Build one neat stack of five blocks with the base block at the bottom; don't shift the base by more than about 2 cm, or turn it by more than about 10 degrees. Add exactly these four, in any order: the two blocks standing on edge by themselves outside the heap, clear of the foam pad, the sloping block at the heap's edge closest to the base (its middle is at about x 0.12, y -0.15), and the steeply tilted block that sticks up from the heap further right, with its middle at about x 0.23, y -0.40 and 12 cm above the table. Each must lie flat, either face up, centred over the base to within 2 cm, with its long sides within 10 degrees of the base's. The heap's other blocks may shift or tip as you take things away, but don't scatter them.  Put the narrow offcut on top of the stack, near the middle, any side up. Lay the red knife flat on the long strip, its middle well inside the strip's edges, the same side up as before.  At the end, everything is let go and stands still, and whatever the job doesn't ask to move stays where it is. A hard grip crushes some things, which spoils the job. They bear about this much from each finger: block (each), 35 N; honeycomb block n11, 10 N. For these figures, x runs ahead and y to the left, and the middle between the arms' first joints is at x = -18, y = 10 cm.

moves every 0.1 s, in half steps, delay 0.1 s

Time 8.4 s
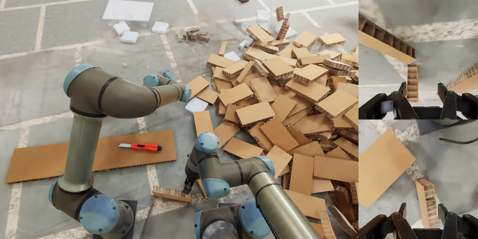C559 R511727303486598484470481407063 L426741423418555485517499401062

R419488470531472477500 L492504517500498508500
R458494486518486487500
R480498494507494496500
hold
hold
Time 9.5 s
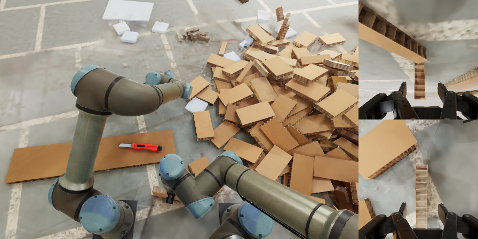C559 R498730299500600500483500401063 L424742426415550484519500402062

R497560500
R499544499
R499522499500500500460
R499512499500500500460
R500502500500500500460
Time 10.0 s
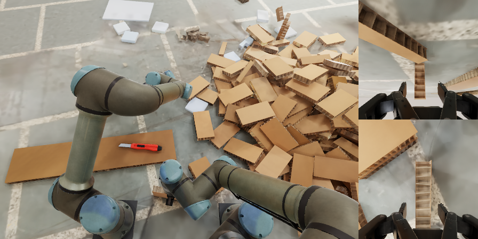C559 R497741299500600500483500401055 L424742426415550484519500402062

R500500500500500500460
R500498500500500500470
R500498500500500500474
R503478503499502501474
R507458504496506504474
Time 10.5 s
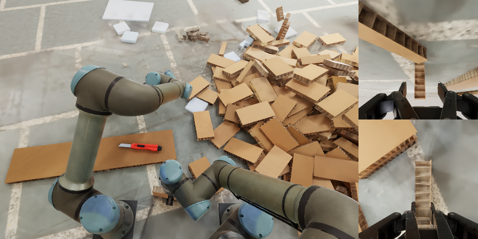C559 R497741299500600499483500401027 L424742426415550484519500402062

R524436513486514511490
R540430520477522517490
R564426532465534527490
R578428538458544534490
R591442545451550541490
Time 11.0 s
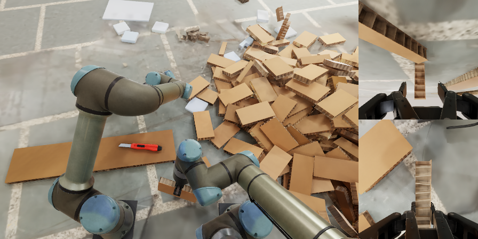C559 R506727303486598483469480407027 L424742426415550484519500402062

R592456547448552541490
R595486549445554544490
R596508551443556542490
R592534552445554544490
R588544551448552541490
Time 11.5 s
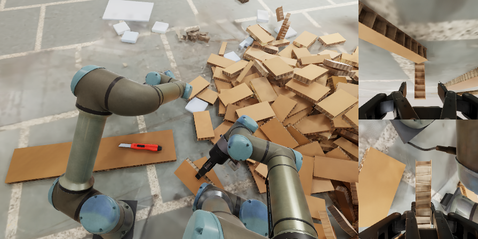C559 R527722314444573461451433445027 L424742426415550484519500402062

R572546541456542535490
R561538535465536527490
R534520520480518514490
R514508508492508506490
hold
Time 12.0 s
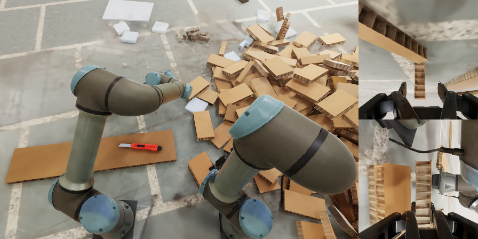C559 R541730322420547463458412480027 L424742426415550484519500402062

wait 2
R500508500 L484508499
R501516499 L472516497
R503520500 L452526494499496499500
R501518499 L443530492
R500512500500500500522 L445530490
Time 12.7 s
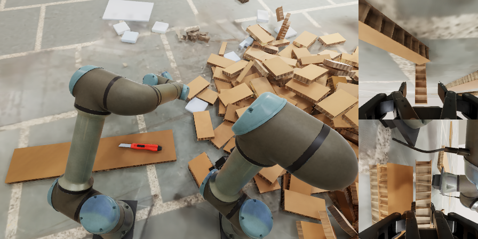C559 R541732322420547462458412480027 L419744426415550483519500402062

R500510500500500500522 L452526492500498500500
R501512501500500500522 L469518494
R500516500500500500515 L476512496
R500520500 L489506497500500500460
R500520500 L492504497500500500460
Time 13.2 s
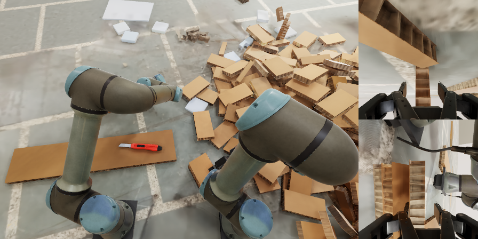C559 R541735322420547462458412480049 L411749424415550482521500402062

R511512506 L496502499500500500460
R523504508 L497502497499500501460
R542496520 L497498500499500501471
R551492525503500500500 L499498499500498500474
R569476541508496500491 L504480496501496501474
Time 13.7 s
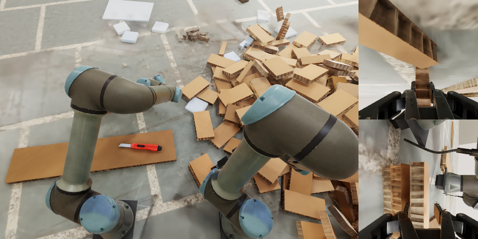C559 R546737324420547462458412480049 L410749424415550482521500402026

R579464548513494501491 L508462492503494503474
R595446561518492501491 L530446476508488511490
R599436565520490503500 L552444462514482517490
R606428569521488501500 L583454439523470528490
R608428571521488501500 L599462426528462534490
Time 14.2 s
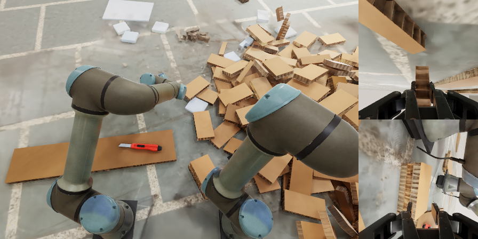C559 R565726336422550464460414467039 L417741419413544477529507405026

R608430571523488500500 L613472415531456540490
R608430571524488501500 L616476409531454542490
R606430569523488503500 L619478409531454542490
R608428571523490503500 L619478409531454542490
R606428572521490501500 L619478409530454541490
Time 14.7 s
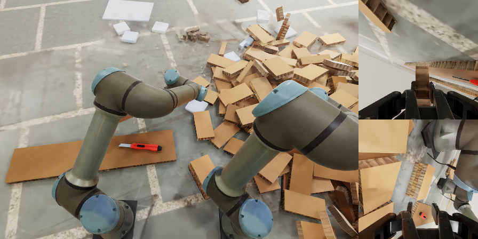C559 R589710352424556466465422448039 L442734399414524454552542425026

R608428571523488500500 L619478409531454542490
R606436569520488500500 L619478409531454542490
R605440568521486499500 L619478409531454542490
R596472568514484489500 L620478408531454542490
R588500565510482476500 L620478408531454542490
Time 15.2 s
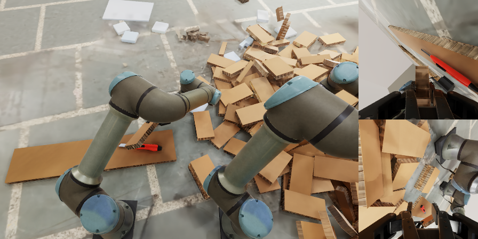C559 R613695368428562469471432433039 L469729379430512430553574459026

R574546562500480460500 L620478408531454542490
R564570558496478451500 L620478411530454541490
R548580548491480452500 L620476411530454541490
R540570540491484458500 L620478411533454541490
R520542520496492476500 L620476411533454541490
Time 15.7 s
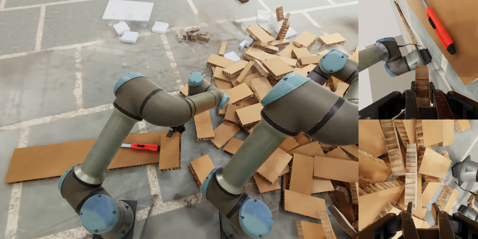C559 R629706381456580458462442428039 L496725358456512411532595496026

R508518508499496490500 L620478411531454542490
R500502500 L617478414530456541490
L612480416528458540490
L593482432524466533490
L578484442520470525490
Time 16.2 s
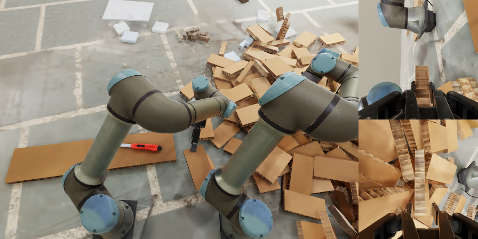C559 R630710383464582456460444428039 L523720339482524405497597525026

L542490469511484514490
L518494484506492506490
hold
hold
hold
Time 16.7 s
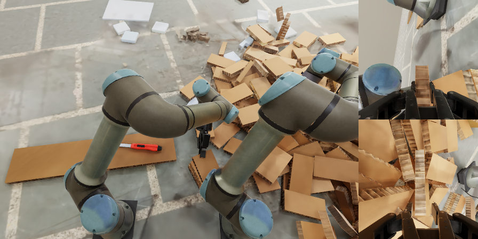C559 R630710383463582456460444428039 L530719333489529405485594531026

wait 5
R496514493 L497508500
R490526487 L496514499500498500490
R484538482 L494520497500496500490
R484536482500502500500 L494520497500494500490
R486532483 L496516499500496500522
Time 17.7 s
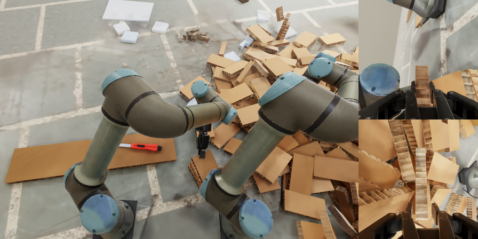C559 R629715381463582456460443428039 L530721333491530405485594531026

R489526486 L497510500500498500522
R492518489 L499514501500500500522
R493514490 L499524501500500500514
R497506492500500500461 L497532503
R499500493500500500461 L497532503
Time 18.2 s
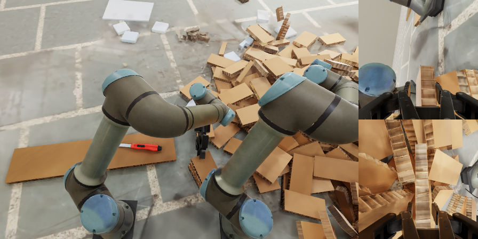C559 R626720378463582456459443428039 L529724332492530405485594531048

R500496492500500500461 L496530504
R501494490501500499474 L496530501
R501494493501500499474 L490520513
R501496496500498497474 L486512523
R507488501 L476504544500504497500
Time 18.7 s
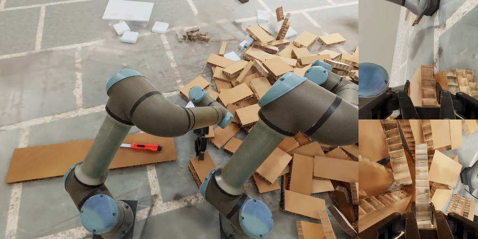C559 R626720376463582457459444428027 L528730334492530405485594531048

R513478504 L469504554503508494500
R523466508 L449506574507522484506
R527462510 L436508584511534477506
R530458510 L417510600517552466506
R527456510 L405512609520560460500
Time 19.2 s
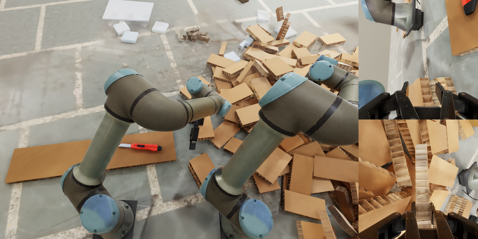C559 R630714378464582456459444428027 L518731349481537409501593537054

R504458499496502501490 L397514617523568455500
R483460489493504501490 L397512620523568452500
R441466469489506503490 L398510622523570452500
R414466459487506501490 L397510620523570452500
R383472445483508503490 L398510619524570453500
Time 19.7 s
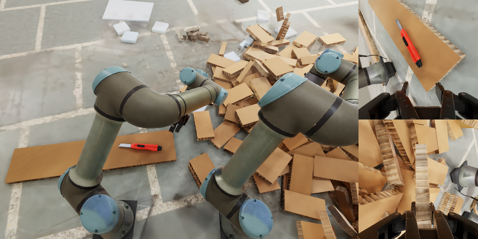C559 R627705376461579453458440432027 L496733375457563435553576538054

R375472441480508503490 L398510619524570453500
R370474438480508503490 L400510620523568455500
R370474438480508503490 L400510620521570453500
R370482438480508503490 L401510619523568452500
R370490438480508503490 L401510619524570453500
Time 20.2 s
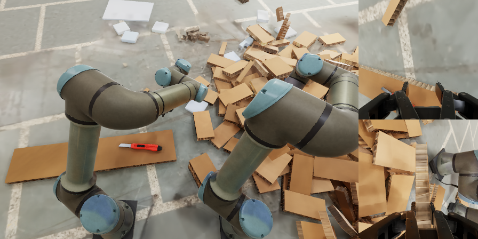C559 R599699362456571444456429445027 L473736402460588473590543508054

R371508439482508504490 L401510619524568453500
R373520441482510504490 L400510617523570455500
R374536442480508503490 L404508613523568455500
R374544445482508501490 L408508609521566456500
R374548445482508501490 L422510592518556462500
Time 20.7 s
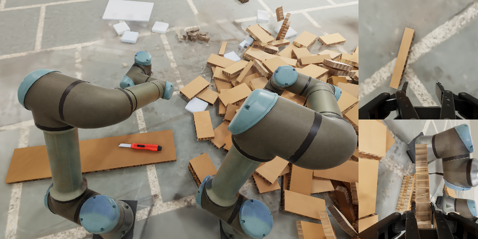C559 R570703349450560437455420460027 L451738429491599506592511462054

R374548445482508504490 L434508578514546469500
R380546445482508504490 L465506544508526483500
R385546448483508503490 L484504518503510494500
R405538456484506501490
R421532463487504501490
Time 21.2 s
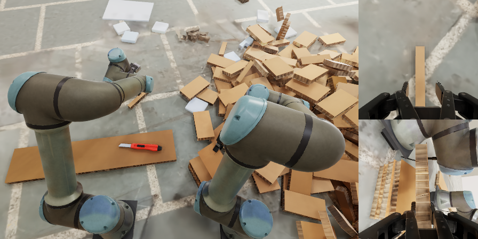C559 R542713337444549433455415475027 L441739442510598514580500440055

R456518479493502501490
R482508490
hold
hold
R500510497 L501520504
R500518497 L504538507
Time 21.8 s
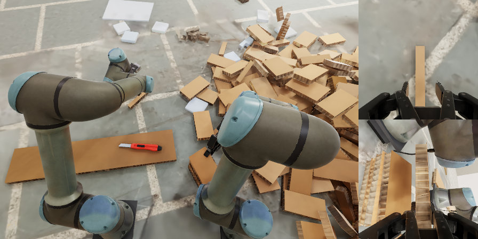C559 R535717333443546432455413479027 L441739441510599514580500440055

R501524496499500499490 L507560513
R501522496 L509566517501502499500
R501516496499498499522 L509566517
R500510497500498500522 L509558514
R499510499500500500522 L507540510
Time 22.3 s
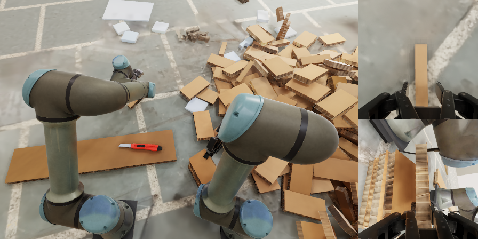C559 R535721332444546431455413479030 L443752444511599513580500440055

R499514499501500499515 L506528508
R499516499 L503512506500500500460
R500516497 L501506504500500500460
R511510503 L500500503500500500460
R521504507 L500500503500500500463
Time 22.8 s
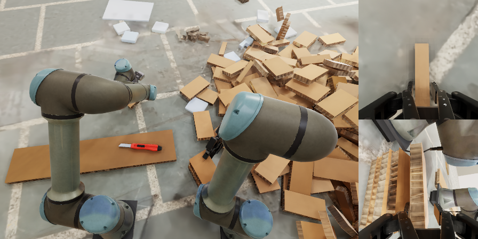C559 R535724332444546431454414479049 L443757445511599513580500439032

R540498514500502500500 L500498503500500500475
R548496514500504500500 L500498500500500500475
R568490503500516500500 L503478494500502500475
R579484491500524500500 L507458490500504500490
R599472472500540500500 L524432470500514500490
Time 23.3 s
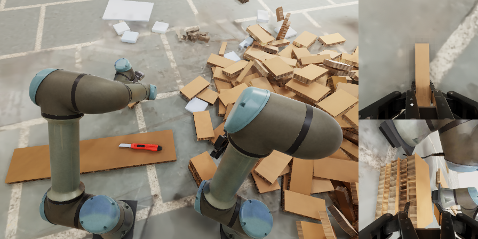C559 R546723334440546435453414482049 L443756445511599513579500439026

R610466460500550500500 L538426453501524499490
R619460449500558500500 L559422424501536499490
R622460446500560500500 L569426408501542499490
R624460446500560500500 L580428394500548500490
R624460446500560500500 L580430394500550500490
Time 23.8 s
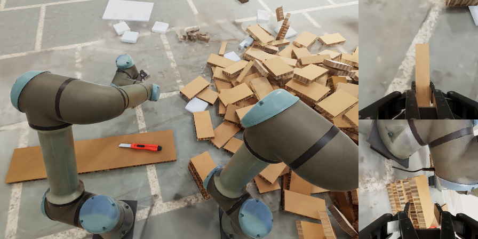C559 R571715325419546464450414502049 L454740430514598511563500422026

R623460448500560500500 L582430392500550500490
R626458448500560500500 L582430392500550500490
R626460448500560500500 L582430392500550500490
R626458448500560500500 L583430391500550500490
R626460448501560499500 L582430392501550499490
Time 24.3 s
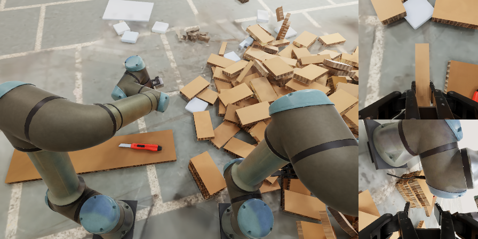C559 R600706313411546506457413525049 L473724406516599504528499404026

R627460449500562500500 L583432391501550499490
R623462450500558500500 L582442390500552500490
R617462450500556500500 L585454387500552500490
R598468459500546500500 L586476385500554500490
R582474466500540500500 L588492384501554499490
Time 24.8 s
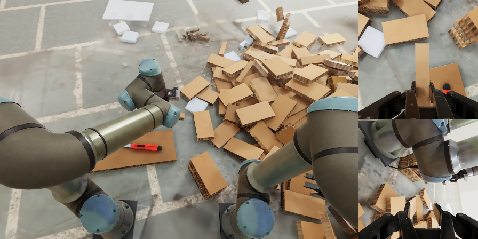C559 R628697302423546545472413542049 L492711381517599498488500401026

R544486484500520500500 L588508381500556500490
R518494493500508500500 L589514380500556500490
L592518380500558500490
L590518378500558500490
L589518380500558500490
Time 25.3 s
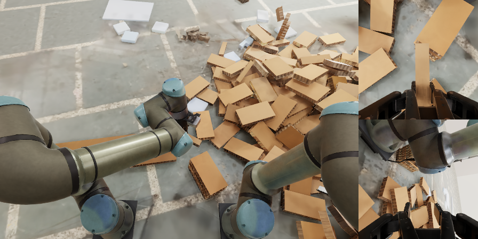C559 R636694298430546554478413545049 L512714354514599491446500416026

L589518380500558500490
L586518385499556499490
L583518388499554499490
L571516407500544500490
L562512421501538499490
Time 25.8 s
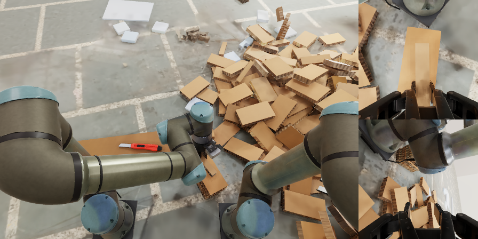C559 R636694298430546554478413545049 L531718328509598485416500447026

L534506458500520500490
L516502482500508500490
hold
hold
hold
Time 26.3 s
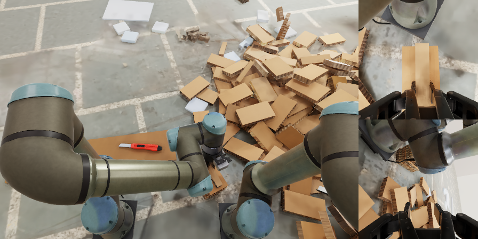C559 R636694298430546554478413545049 L537719320507599484410500457026

hold
L500508500
L500518500
L499526501499500499490
L499526501
L499518501499500499523
L497510500500500500523
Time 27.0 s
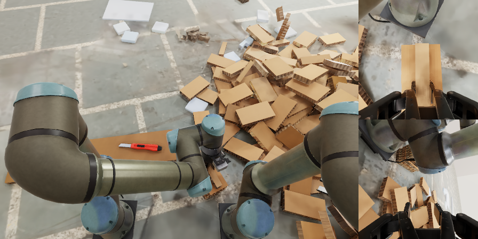C559 R636694298430546554478413545049 L538723320508598484410500457026

L497504500500500500523
L497500500500500500515
L499480504
L496462507
L494432511
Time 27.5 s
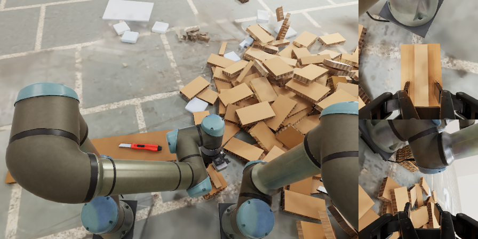C559 R636694298430546554478413545049 L537722320508598484410500457049

L493416513
L494404514
L496404513
L496422510
L496438507
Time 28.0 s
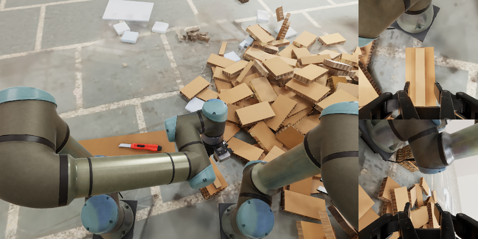C559 R636694298430546554478413545049 L536703323508598484410500457049

L496470504
L499484501
hold
hold
hold
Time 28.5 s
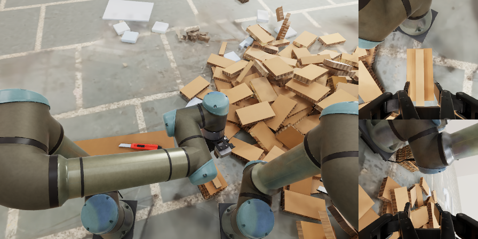C559 R636694298430546554478413545049 L536698323508598484410500457049

hold
hold
hold
hold
hold
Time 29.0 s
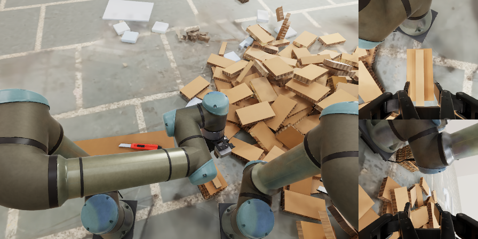C559 R636694298430546554478413545048 L536698323508598484410500457049

hold
hold
hold
hold
hold
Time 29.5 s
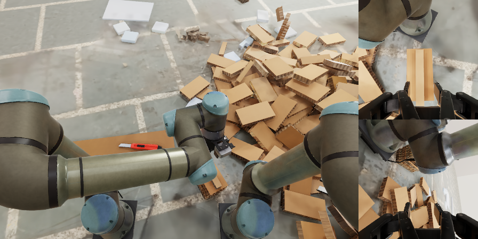C559 R636694298430546554478413545048 L536698323508598484410500457049

done
